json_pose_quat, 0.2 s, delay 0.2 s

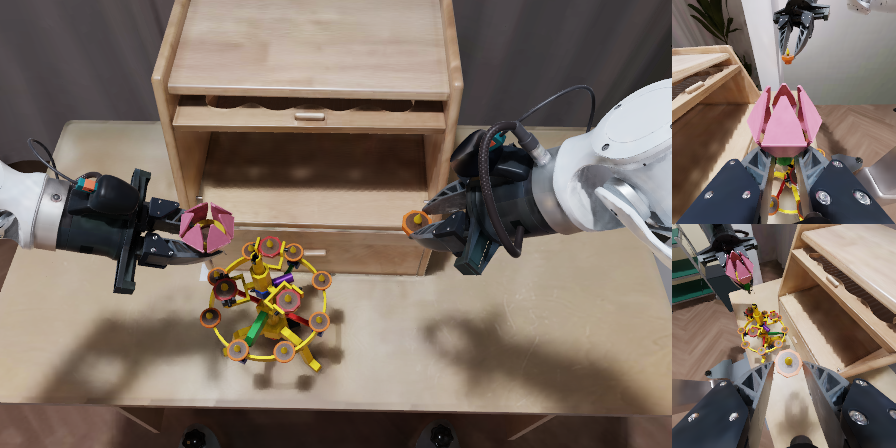R 393 -143 365, 27 58 -77, 91 -42 -1, 34. L 398 103 317, 4 -88 -48, -100 -3 -4, 19. Camera 94 -45 861, 52 -1 -85, -1 -100 0
{"right": {"position": [0.393, -0.143, 0.365], "rotation": [0.185, -0.793, -0.504, -0.286], "gripper": 0.034}, "left": {"position": [0.398, 0.103, 0.317], "rotation": [0.343, 0.610, -0.606, 0.377], "gripper": 0.019}}

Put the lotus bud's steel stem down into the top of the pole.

{"right": {"position": [0.393, -0.143, 0.366], "rotation": [0.186, -0.793, -0.505, -0.286], "gripper": 0.000}, "left": {"position": [0.395, 0.072, 0.339], "rotation": [0.370, 0.609, -0.572, 0.406], "gripper": 0.000}}
